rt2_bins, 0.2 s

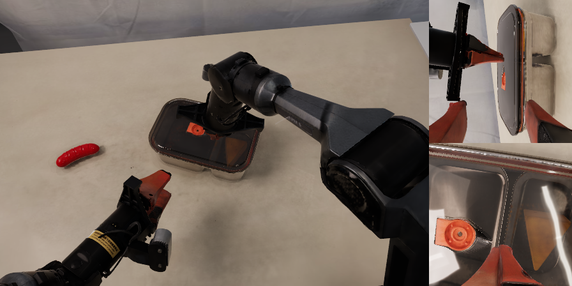R 373 -76 93, 17 10 -98, -23 -96 -14, 0. L 244 34 138, 74 -62 -28, -26 12 -96, 49. Camera -14 -24 717, 50 -6 -86, -13 -99 0

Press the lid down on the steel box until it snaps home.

0 128 128 125 128 128 128 255 128 128 128 128 128 128 125
